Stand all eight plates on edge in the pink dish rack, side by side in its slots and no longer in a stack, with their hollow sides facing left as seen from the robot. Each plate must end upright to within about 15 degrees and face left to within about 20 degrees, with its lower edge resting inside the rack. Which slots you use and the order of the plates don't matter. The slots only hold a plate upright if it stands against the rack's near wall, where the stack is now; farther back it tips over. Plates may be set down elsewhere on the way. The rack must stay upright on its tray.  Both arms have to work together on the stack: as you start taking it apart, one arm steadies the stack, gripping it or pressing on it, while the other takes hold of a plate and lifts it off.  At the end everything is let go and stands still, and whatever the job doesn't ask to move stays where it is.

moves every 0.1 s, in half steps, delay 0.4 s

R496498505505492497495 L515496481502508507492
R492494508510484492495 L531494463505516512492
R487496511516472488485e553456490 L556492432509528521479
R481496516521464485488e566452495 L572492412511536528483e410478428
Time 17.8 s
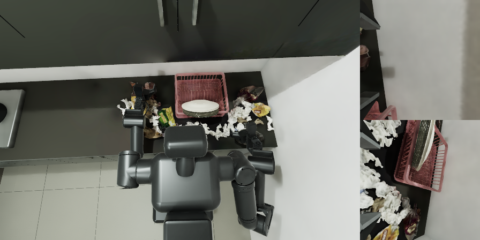C573 R582767325479559578596496529107e579736200 L440767398511527596599500488107e431767261

R482500514520460481480 L584492399512540530472e400466427
R479498515522458481486 L585494395513542535480
R480494519524458480480 L590494390514544533471
R482494522526458480487 L588492391512544532480
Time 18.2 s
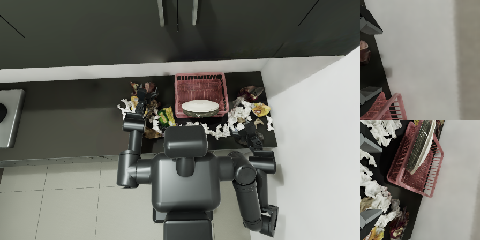C573 R580764329469550581588483545093e585732200 L450764387524522594595514472086e423765253

R479492525526458480480 L588492391512544532471
R480494526526458480486 L590488392514544533480
R478496527526456480481 L588496400514544533473
R476502529526458480488 L588498408514544531482
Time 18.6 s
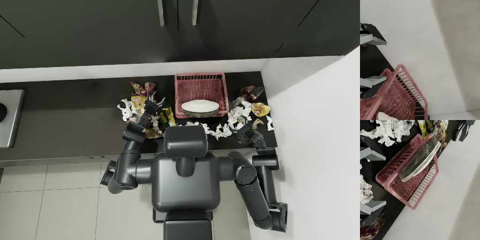C573 R575762332451542576567461564071e596730205 L467761367546521586577539449053e406757243

R465518536526460482489 L581518446512542530484
R456534540525460484494 L576532481513540528492
R456536540518472488500 L556536515511526522495
R461530537510484492500 L545528531507516512500
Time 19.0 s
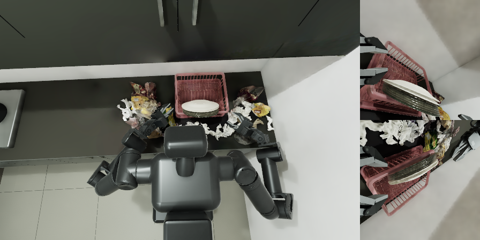C573 R570762337434536566538441571049e605734217 L485760348565526572547560436021e396750243

R475514522505494497500 L527512522503508503500
R491502510 L509502511
hold
hold
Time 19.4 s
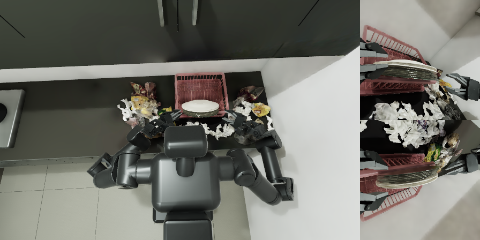C573 R561769343425535556518429568044e611738231 L497766347574533559523570432013e394750252

hold
hold
R483502510500498500500 L511504511502498501500
R466504518500496500500 L523508521501496502500
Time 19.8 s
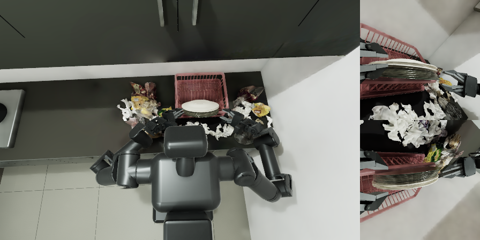C573 R560769344425535556518429568044e611740234 L498767348574532558522570433013e397752256

R461506522 L525508521
R467508522 L522504517
R477508515 L509504511
R486508506 L503502505
R493508504
R495506503
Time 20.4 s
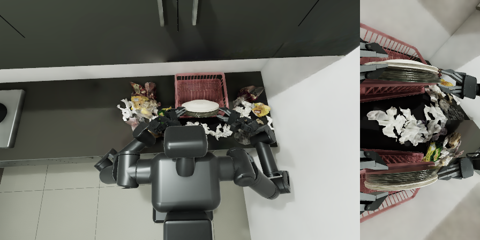C573 R554771348424535555516429568044e610742237 L503768352573533560523571433013e400755258

R494502500
R488502497
R485500496
R485500496
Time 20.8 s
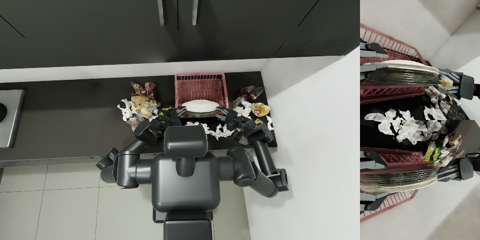C573 R552772349424535555516429568044e609743239 L503768352573532560523571433013e401755259

R485500494
R485502494
R485502494
R485504494
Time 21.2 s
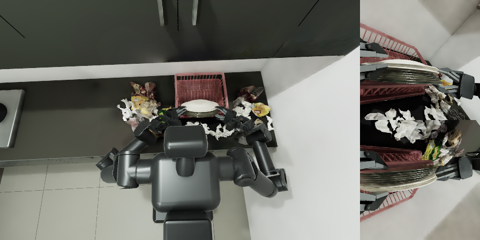C573 R549771349424534555517428568044e609744239 L503769353573533560523571433013e401755259

R491504495498498499480 L501500498500498500487
R497504495498498499480 L501500498500498500487
R497508495496498499485 L502498499501500498494
R499504498498500499495 L503498497
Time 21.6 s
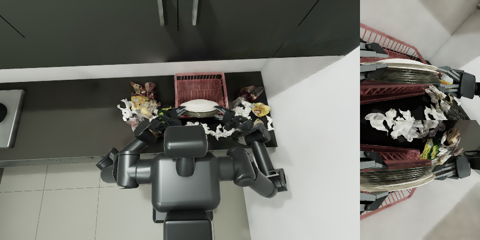C573 R547769349424534555517428567044e608744238 L503769353573533560523571433013e401755259

hold
hold
hold
L500476506
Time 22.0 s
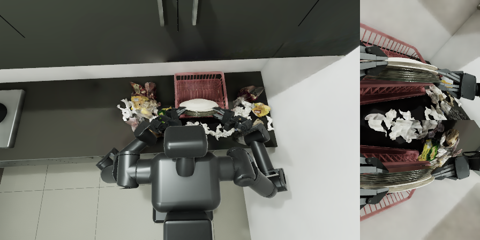C573 R547770349424535555516429568027e608744238 L503769353573532560523571434003e402756259

L499450512
L482414528498496485498
L466392540493488471498
L439392549490480462498
L430398545486478453498
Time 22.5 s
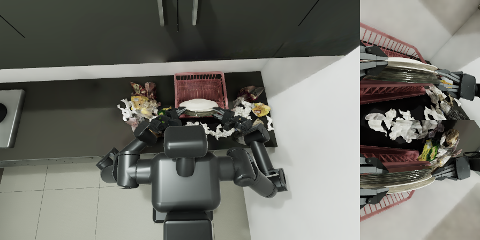C573 R547770349424535555516429568027e608744238 L503766353573534560523570432003e402756259

L410430542482474453498
L402454533479472457498
L391484526474470460498
L387496519474470460498
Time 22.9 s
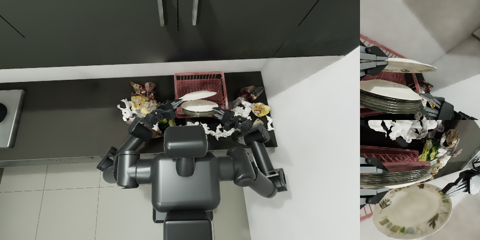C573 R547770349424535555516429568027e608744238 L494745360574520564546554430002e404757257

R500500500500500500516 L384510516471470461498
R500500500500500500516 L382514513471470461498
R509496498500500500512 L383512509473470462498
R520494495 L385512504474470460498
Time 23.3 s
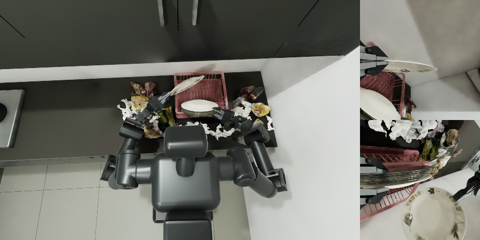C573 R547770349424535555516429568027e608744238 L474740365566511574571523433002e411760248

R531498494504500501500 L387512496476466460498
R536502491506502500500 L388510492478464461498e526502472
R538504492506502500500 L393510483480464461498e519498468
R538502492506502502500 L390518478481464464498
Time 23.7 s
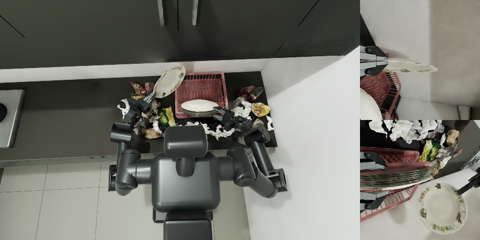C573 R548770348424535554516429569042e608744237 L453744366554511583584487447002e419763240

R524502496504502501492 L394518471481462462498
R510500501502502501492 L397514466483462462498e539500478
R501496502502500501494 L400508462485460463498e528496473
R501496502 L400516456485460463498
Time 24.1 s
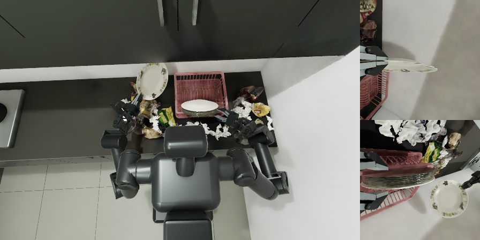C573 R555771346424533556517426566042e609742236 L432746363536512593586456472002e427764235

R501496502 L404518451485460463498
R501494502 L406518449485458463498e498480446
R501496502 L408520450485458465498e491476443
R501496502 L413524447485462465498
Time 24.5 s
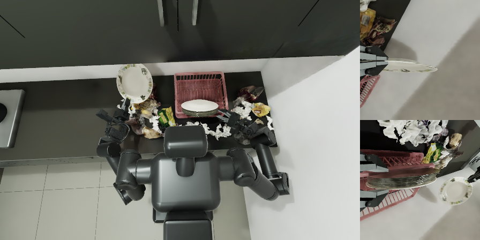C573 R556771345424533556517426565035e609742235 L413748356514515598573432500002e433763229

L412520449485462465498
L409516448485460465498e493486473
L412514451487462465498e484484475
L418514452486464467498
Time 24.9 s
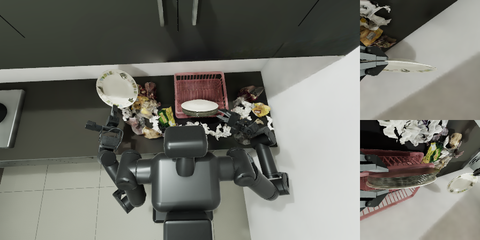C573 R556771346424532557517426565035e609742235 L395751346491525596548416526002e435760221

L435510464490472475498
L451502474495478482498e476486483
L475500487498488491498e476484481
L497502497
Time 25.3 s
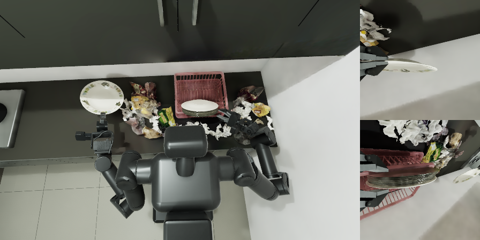C573 R556771346424532557517426565035e609742235 L378755335474540588515412545002e433758217

L503500503
hold
hold
hold
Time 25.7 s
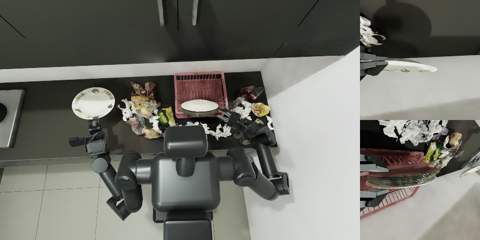C573 R556771346424532557517426565035e609742235 L372755332468544584503412548002e431756216

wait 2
L477512494502494501498
L454528487506490500498
L419556471509480496498e489484478
L396572463510474494498e481484478
L386588456507472496498
L383586459510470494498
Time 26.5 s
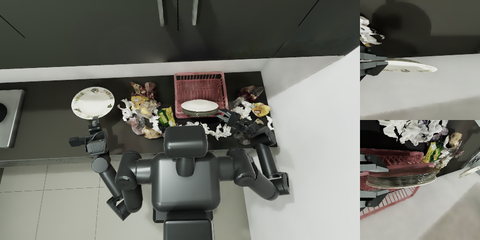C573 R556771346424532557517426565035e609742235 L368757331466542584503411545002e430756215

L378584460512468495498e469502516
L378580462514470495498e455498519
L382584461511472497498
L380586461512470495498
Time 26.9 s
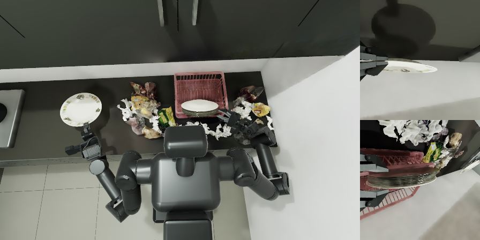C573 R556771346424532557517426565035e609742235 L346772324451535580493407537002e427755215

L389580467512474495498
L396576469512476495498e448504554
L436572482507484498498e458500538
L474570495501494498498
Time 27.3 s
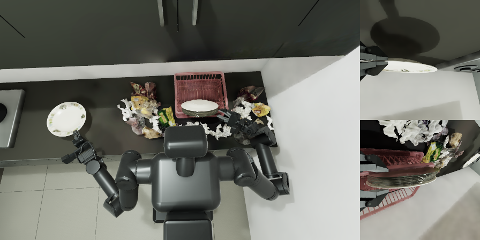C573 R556771346424532557517426565035e609742235 L322788316436529571484404525002e421756221

L498554501
L498534499
L499514502
L499506502
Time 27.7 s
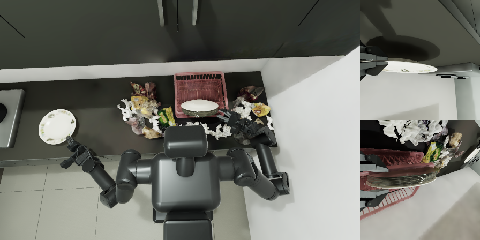C573 R556771346424532557517426565035e609742235 L308802312429526565481403518002e414757229

hold
hold
hold
hold
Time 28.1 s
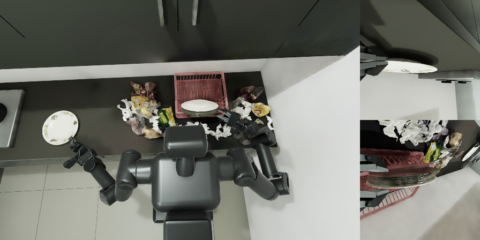C573 R556771346424532557517426565035e609742235 L308806312429527565480404518002e413758231

L501502498500500500514
L501502498500500500510
L520496481500500500507
L539490465
L570474486496510505500
L593458517493520509500
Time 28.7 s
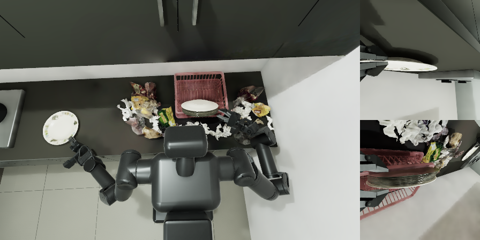C573 R556771346424532557517426565035e609742235 L308806312429526565480404517011e414758230

L608444553492530512500e515474438
L612442566492534514500e497468443
L616440576489538516500
L613440573489536516500
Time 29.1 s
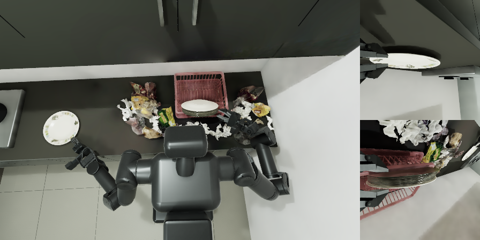C573 R556771346424532557517426565035e609742235 L320799313433524570485403520012e419757223

L615438573493536517500
L615438573493538519500e468472479
L620442570494540523500e459470484
L623444567494542528500
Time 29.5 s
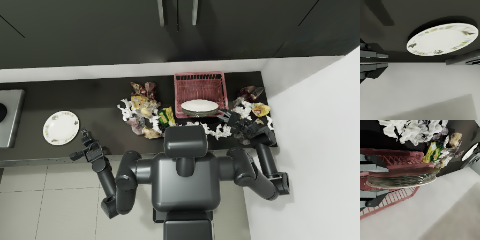C573 R556771346424532557517426565035e609742235 L342786327449522583502404527012e419752214

L625454559497544532500
L623454557501544535500
L620462547503542536500
L616464544504542538500
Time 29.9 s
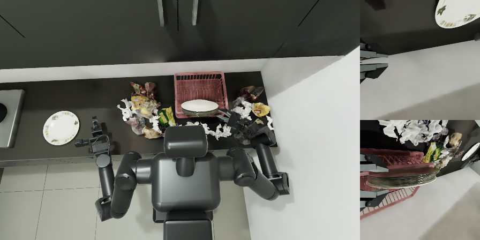C573 R556771346424532557517426565035e609742235 L365774342470518594526407527012e413748212

L610472537504542538500
L607472534506540539500
L606472531508540539500e471498531
L607472532510540540500e469500537
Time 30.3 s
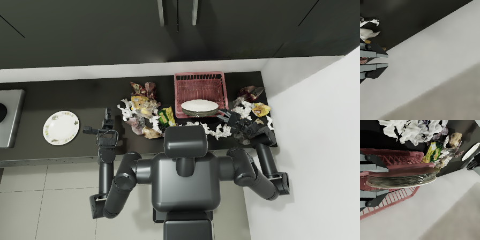C573 R556771346424532557517426565035e609742235 L389765353495512599557419512012e406745214

L604474529512538541500
L608478523511538542500
L610482516513536543500
L611484512516534542500
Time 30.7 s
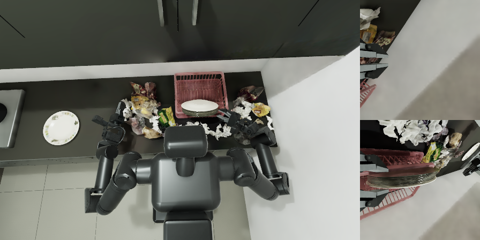C573 R556771346424532557517426565035e609742235 L410759359521509597579440489012e398743220

L613490504518534540500
L612490500519534543500
L612496493521530543500e490506543
L613498490524530542500e497510543
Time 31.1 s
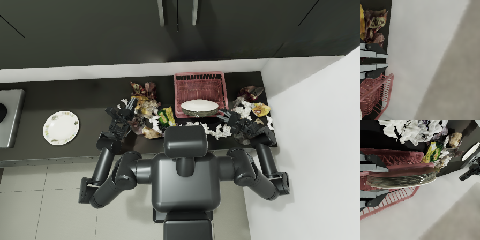C573 R556771346424532557517426565035e609742235 L431756363541511590588469463012e391741229

L615504482522528539500
L614506479526528540500
L614506477526528540500
L612508477526528540500
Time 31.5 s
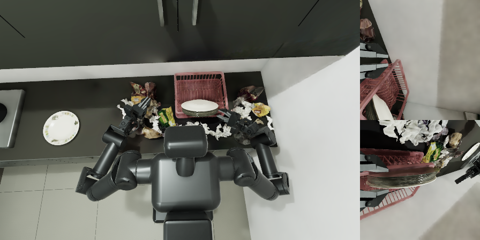C573 R556771346424532557517426565035e609742235 L453756362557514581582504442012e388741238

L608510476529528539500
L605518473527528538500
L595528470524526540500
L588534468525526538500
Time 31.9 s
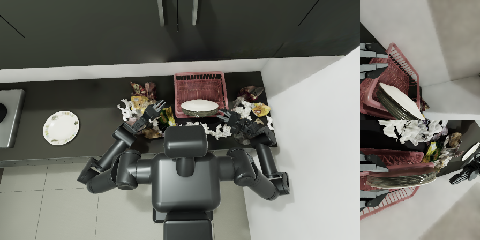C573 R556771346424532557517426565035e609742235 L475759358566519572562539433012e388744248

L566530472519522528500
L547528480513516520500
L524514490508508510500
L512506495
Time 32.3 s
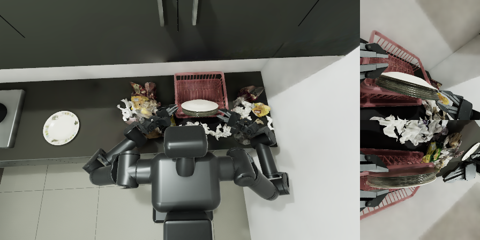C573 R556771346424532557517426565035e609742235 L493765352572527564533567434012e390746257

hold
hold
hold
hold
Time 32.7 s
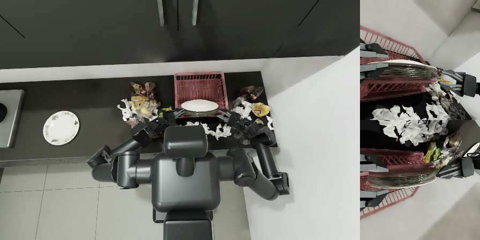C573 R556771346424532557517426565035e609742235 L499768349574530560522574436012e392748261

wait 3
R493502504 L510504509
R485506510500502500500 L520510518
R478508513 L522508518
R476506510500502500500 L519506515
R481504507 L510502509
R486504505 L503502503
R491504504
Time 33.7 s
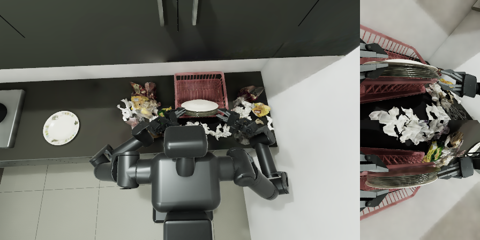C573 R554772347425533557517426565035e609743236 L502770352574530560522574436012e395750263

R493504502
R492502500
R490500497
R488500497
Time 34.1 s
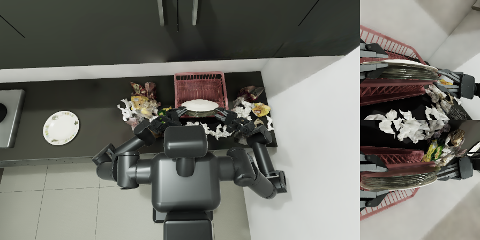C573 R551773349425533558517426565035e608744237 L504770352574530560522574436012e396751264

R487500496
R487502494
R487502494
R485502494
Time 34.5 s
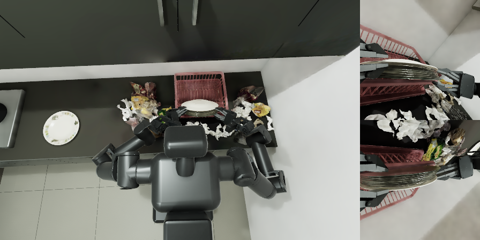C573 R550772349425532558518425564035e607745237 L504770353574530560522574436012e396751264

R485504494
R489506493 L500498500500500500488
R493508494 L500498500500500500488
R495508495 L500498500501500498495
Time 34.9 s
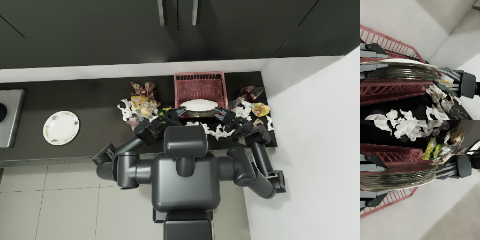C573 R549771349425532558518425564035e607745237 L504770353574530560522574436012e396751264

R495506495
R495506495
R495506495
R495506495
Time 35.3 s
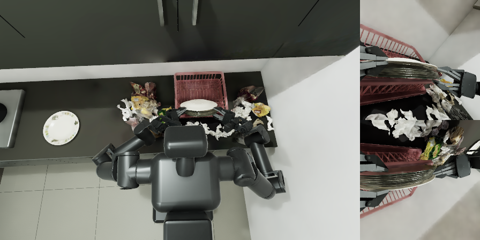C573 R548771349425532558518425564035e607745237 L503770353574530560522574436002e396751264

R495506495
R495506495
R497504497
R497504497
R497504497
R497502497
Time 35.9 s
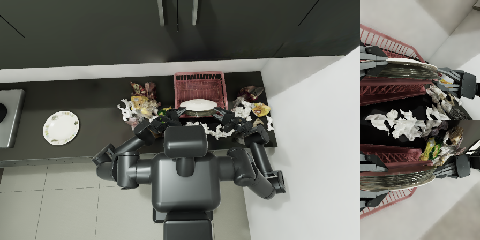C573 R548771349425532558518425564035e606745236 L503770353574530560522574436002e396751264

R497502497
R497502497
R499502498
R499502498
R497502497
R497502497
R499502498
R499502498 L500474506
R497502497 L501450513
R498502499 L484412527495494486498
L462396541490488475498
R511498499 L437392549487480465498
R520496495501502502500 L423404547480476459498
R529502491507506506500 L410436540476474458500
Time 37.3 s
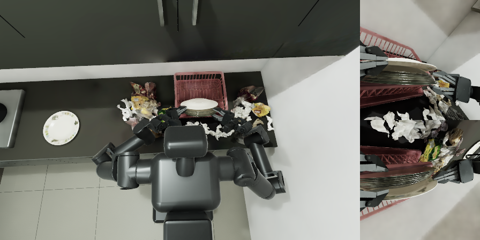C573 R547772348425533558518426565035e606745236 L503762354575529559525570434002e396751264

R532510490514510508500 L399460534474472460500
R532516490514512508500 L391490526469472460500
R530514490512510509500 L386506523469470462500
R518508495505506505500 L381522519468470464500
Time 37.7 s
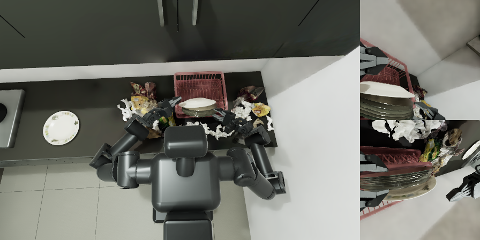C573 R550771347425529559520425563035e606745235 L491741362574514566552550431000e396751260

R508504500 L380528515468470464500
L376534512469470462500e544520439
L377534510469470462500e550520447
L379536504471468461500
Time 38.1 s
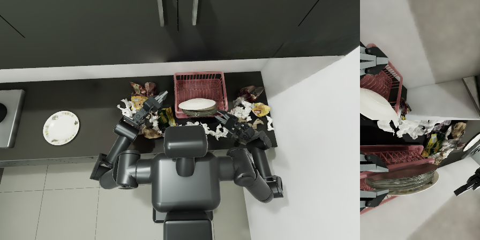C573 R555774345427520566528421555035e603746232 L470738365565509576574516435000e400754248

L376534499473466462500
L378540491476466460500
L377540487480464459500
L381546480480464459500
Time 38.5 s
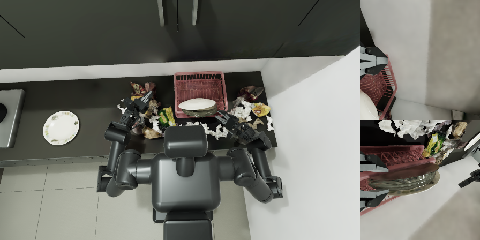C573 R555774345428521566528421555035e603746231 L448742367551508586585482451000e408757238

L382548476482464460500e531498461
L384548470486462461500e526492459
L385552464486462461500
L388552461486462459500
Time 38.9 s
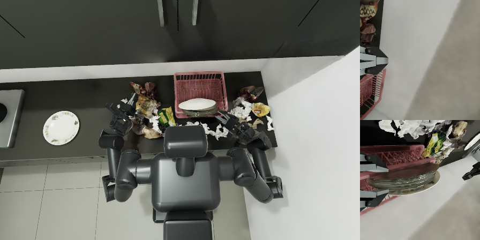C573 R555773345428521566528421555035e603746231 L425748365532507594583450476000e417759230

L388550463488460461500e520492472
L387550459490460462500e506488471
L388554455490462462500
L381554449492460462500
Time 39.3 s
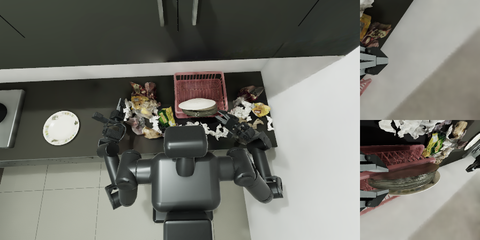C573 R555773345428521566528421555035e603746231 L402755359508509599567426501000e423759224

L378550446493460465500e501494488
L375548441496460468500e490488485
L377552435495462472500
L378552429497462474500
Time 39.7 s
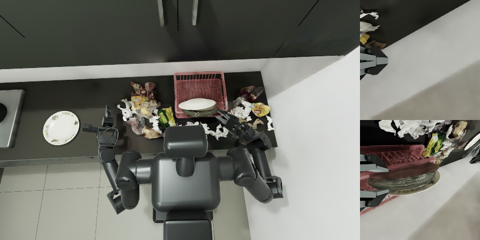C573 R555773345428521566528421555035e603746231 L379764350483515597541411521000e426758220

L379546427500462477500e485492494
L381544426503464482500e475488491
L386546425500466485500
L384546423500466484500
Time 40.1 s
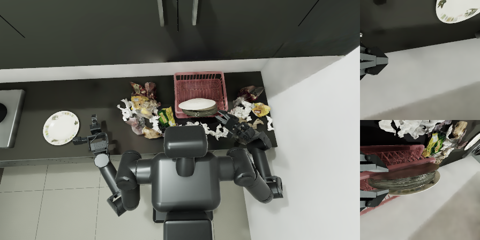C573 R555773345428521566528421555035e603746231 L354772337460522589512405530000e426757219

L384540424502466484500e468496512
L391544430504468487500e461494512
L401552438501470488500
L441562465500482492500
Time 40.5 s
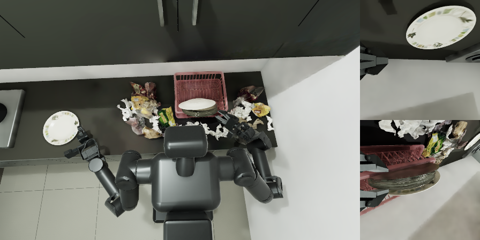C573 R555773345428521566528421555035e603746231 L330781321441527576492404528000e423756219

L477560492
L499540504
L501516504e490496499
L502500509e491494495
